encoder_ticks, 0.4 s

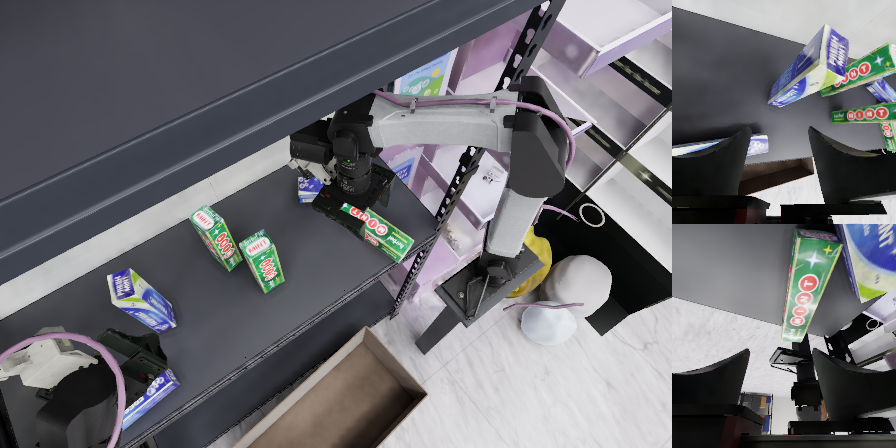R joints 37 99 81 -75 -1 14, 207 -232 112, -5 -2 -100, 38 -92 0, 85. L joints -54 49 35 -24 -34 -47, 217 230 152, 84 -20 -51, -1 -94 34, 77. Camera -60 40 795, 38 -27 -88, -58 -81 0
2465,3177,2969,1199,2037,2208,85,1435,2606,2448,1775,1659,1513,77

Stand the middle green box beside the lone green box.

2409,3202,2895,1223,2065,2232,86,1347,2634,2393,1860,1525,1622,78
